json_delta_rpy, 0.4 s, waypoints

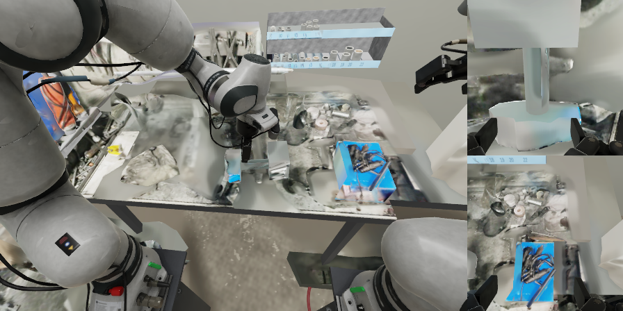R 352 -399 403, 51 -1 -86, -3 -100 -1, 89. L 411 48 104, -2 12 -99, -100 -7 1, 87. Camera -121 -21 699, 65 14 -75, 12 -99 -7

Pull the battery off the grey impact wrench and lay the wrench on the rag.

{"left": {"position": {"x": -1.0, "y": -1.7, "z": -78.7}, "rotation": {"roll": -0.2, "pitch": 1.7, "yaw": 0.9}, "grip": 0.70}}
